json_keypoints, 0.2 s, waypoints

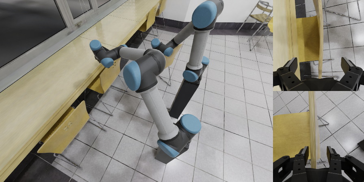R 377 -414 58, -11 -51 -85, -80 55 -23, 37. L 774 7 151, 19 -34 -92, -97 9 -23, 85. Camera 171 672 887, 24 -55 -80, -92 -40 0
{"right": {"points": [389.9, -352.2, 160.3, 399.8, -429.2, 64.5, 353.9, -397.8, 51.5]}, "left": {"points": [751.6, 47.8, 262.1, 723.6, 12.4, 139.2, 825.0, 2.6, 163.5]}}

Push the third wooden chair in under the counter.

{"right": {"points": [383.8, -362.7, 167.1, 398.8, -441.5, 71.9, 345.0, -405.0, 56.6]}, "left": {"points": [751.6, 48.0, 261.9, 723.6, 12.5, 139.1, 825.0, 2.7, 163.4]}}
